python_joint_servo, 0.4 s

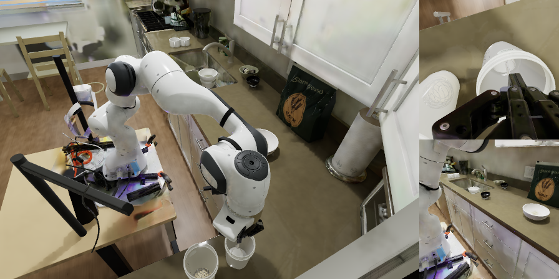R joints -47 31 -27 -85 15 113 32, 263 -647 331, 2 0 -100, 96 -29 2, 3. Camera 69 -880 1013, 28 67 -69, 92 -39 0
arm.servo_j([-0.823, 0.537, -0.468, -1.481, 0.261, 1.972, 0.564])
arm.gripper.move(0.003)

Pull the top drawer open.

arm.servo_j([-0.828, 0.546, -0.469, -1.470, 0.270, 1.969, 0.531])
arm.gripper.move(0.022)
